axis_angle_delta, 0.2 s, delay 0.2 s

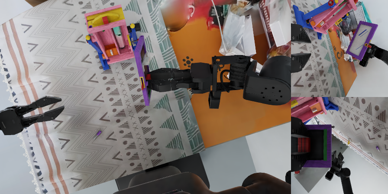R 311 -92 218, 27 94 -22, -58 34 74, 32. L 332 230 152, 4 -95 -30, -96 4 -28, 22. Camera 271 -55 808, -1 -1 -100, -31 -95 1

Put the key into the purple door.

right position: 0.0 0.0 0.0; rotation: 0.60 0.64 -0.48 0.1; gripper: 0.0
left position: 0.6 4.8 -2.4; rotation: 0.73 0.52 0.45 8.7; gripper: 2.3
